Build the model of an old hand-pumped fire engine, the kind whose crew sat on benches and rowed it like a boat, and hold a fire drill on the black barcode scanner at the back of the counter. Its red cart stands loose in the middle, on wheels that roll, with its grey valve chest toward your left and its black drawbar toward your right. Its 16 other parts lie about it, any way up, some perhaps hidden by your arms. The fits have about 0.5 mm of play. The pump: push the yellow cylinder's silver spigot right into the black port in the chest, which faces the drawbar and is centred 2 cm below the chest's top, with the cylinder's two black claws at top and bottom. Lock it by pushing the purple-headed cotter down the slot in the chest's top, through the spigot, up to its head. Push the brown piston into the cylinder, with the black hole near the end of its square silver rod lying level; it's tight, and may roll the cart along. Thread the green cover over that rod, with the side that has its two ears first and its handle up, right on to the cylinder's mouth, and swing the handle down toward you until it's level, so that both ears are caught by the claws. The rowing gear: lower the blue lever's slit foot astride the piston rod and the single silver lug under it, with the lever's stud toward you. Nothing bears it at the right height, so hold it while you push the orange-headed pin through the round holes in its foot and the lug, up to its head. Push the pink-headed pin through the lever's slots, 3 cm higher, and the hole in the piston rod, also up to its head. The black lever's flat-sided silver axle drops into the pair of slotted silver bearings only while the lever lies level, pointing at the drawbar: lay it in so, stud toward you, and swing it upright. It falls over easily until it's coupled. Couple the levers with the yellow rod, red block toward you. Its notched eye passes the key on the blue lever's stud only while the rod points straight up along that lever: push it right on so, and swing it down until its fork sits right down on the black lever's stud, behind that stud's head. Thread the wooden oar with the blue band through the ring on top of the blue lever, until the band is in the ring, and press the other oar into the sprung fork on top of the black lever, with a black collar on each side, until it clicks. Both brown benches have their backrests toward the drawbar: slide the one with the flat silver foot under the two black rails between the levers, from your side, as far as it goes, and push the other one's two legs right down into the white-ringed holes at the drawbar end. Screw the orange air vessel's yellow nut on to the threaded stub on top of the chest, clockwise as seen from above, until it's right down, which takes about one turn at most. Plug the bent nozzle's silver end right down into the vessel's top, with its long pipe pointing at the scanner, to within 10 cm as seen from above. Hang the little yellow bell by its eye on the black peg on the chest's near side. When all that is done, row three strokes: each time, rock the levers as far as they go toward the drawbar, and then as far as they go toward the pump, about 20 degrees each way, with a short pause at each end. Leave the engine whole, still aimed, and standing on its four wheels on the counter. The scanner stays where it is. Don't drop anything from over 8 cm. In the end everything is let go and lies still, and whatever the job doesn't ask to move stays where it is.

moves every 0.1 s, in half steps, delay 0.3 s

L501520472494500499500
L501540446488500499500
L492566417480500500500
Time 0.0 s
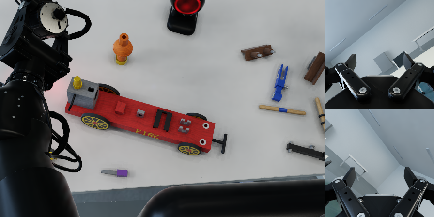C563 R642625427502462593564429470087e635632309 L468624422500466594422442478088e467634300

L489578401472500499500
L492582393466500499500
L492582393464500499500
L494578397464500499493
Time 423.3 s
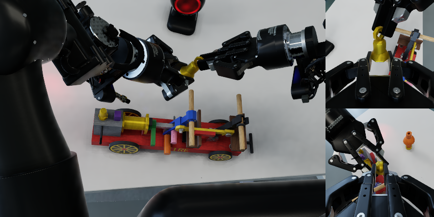C563 R544657350424565511538531587016e642595311 L540669349572564525467501594034e474576303

R598508548540514482500 L415476426500482500490
R594514547542516480500 L411482417500480500490
R590514543542516478500 L415486422502478498490
R589518539541516474500 L419506422502478498490
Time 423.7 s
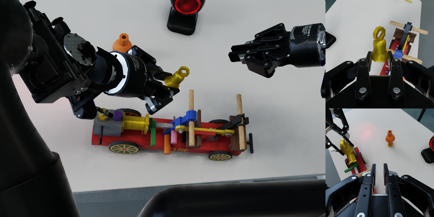C563 R562655357430566527544510589016e652591301 L529666339570565529461500592034e467570295

R587518538541516472500 L421522424502476498490
R583518536539516470500 L432552433500476498490
R585520536537516467500 L441578442498476496490
R583520536533514467500 L453604449496476496490
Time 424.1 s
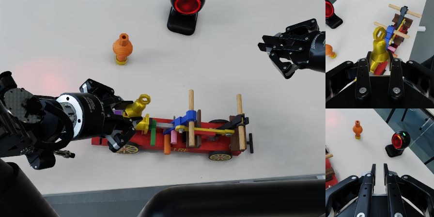C563 R580657367447564556552473581016e658591294 L511667322565565540449498586034e455567283

R587522534529516467500 L460618456494476497490
R579522532523514472500 L470612461492482497490
R570522529518512478500 L474604461492486499490
R562518528514510483500 L482590476494490499490e477594488
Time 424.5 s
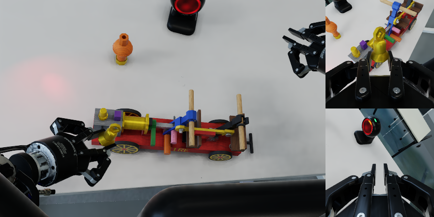C563 R598659376469555578549440563016e660593292 L501681314559562552437496577033e444582284

R552518523507506487500 L487582485496492500490e482582482
R531510513505504492500 L485558507496494500490
R512506501 L494540518
R500506496e505510494 L504514518e500510500
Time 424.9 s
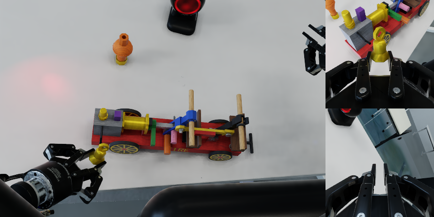C563 R610662381482548586544426551016e660595293 L497698311556562556431498572033e439601286

R500504498e505510494 L504506502e495506491
R504506496 L497504494
R506506497 L499504494
L498502496
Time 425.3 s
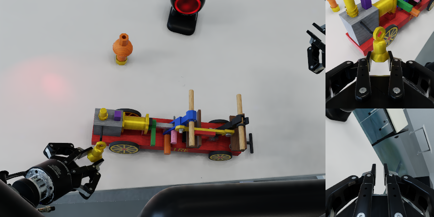C563 R613662383485546587543423548016e660596293 L496706314554562556429499570033e439608286

L498502496
hold
hold
hold
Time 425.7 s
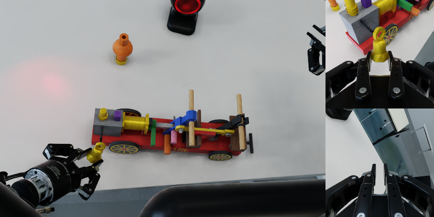C563 R614663383485547587543424548016e660596292 L495706314554562556429499570033e439608285

L500502500
L502502502502498502490
hold
L504500502e489504485
L501500506e490502483
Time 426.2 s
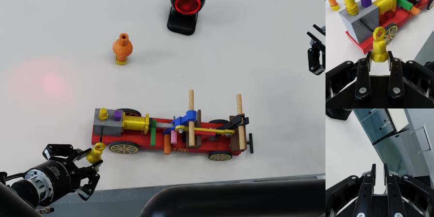C563 R614663383485547587543424548016e660597292 L495706314554563556429498570033e439608285

L497502508
L499504510
L501502510
L503502510
